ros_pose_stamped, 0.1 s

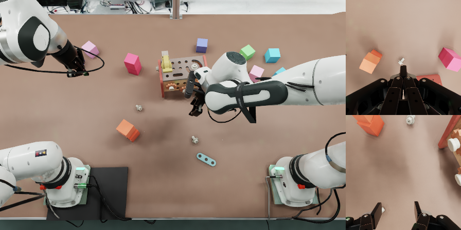R 271 -61 152, -14 34 -93, 96 -19 -21, 58. L 356 379 326, -2 -15 -99, 100 -3 -2, 1. Camera -87 27 1040, 35 0 -94, 0 -100 0
right_pose: {position: {x: 0.2709, y: -0.0610, z: 0.1520}, orientation: {x: -0.768, y: -0.613, z: -0.051, w: 0.177}}
right_gripper: {position: 0.0582}
left_pose: {position: {x: 0.3558, y: 0.3792, z: 0.3260}, orientation: {x: 0.714, y: 0.696, z: -0.060, w: 0.046}}
left_gripper: {position: 0.0006}

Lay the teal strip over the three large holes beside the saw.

right_pose: {position: {x: 0.2324, y: -0.0848, z: 0.1407}, orientation: {x: -0.795, y: -0.594, z: -0.025, w: 0.118}}
right_gripper: {position: 0.0577}
left_pose: {position: {x: 0.3318, y: 0.4192, z: 0.3396}, orientation: {x: 0.702, y: 0.713, z: -0.007, w: 0.002}}
left_gripper: {position: 0.0000}
